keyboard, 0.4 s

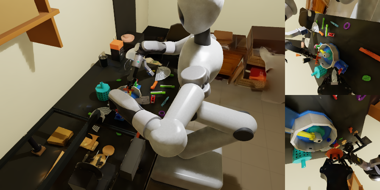R -90 804 911, -32 72 -62, 51 -42 -75, 24. L -125 826 774, -2 75 66, 15 65 -74, 22. Camera 976, 0 69 72, 100 0 0

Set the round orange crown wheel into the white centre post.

R> a5 f1 w7 i7 l1 x24 L> a68 f13 w18 k15 e7 j12
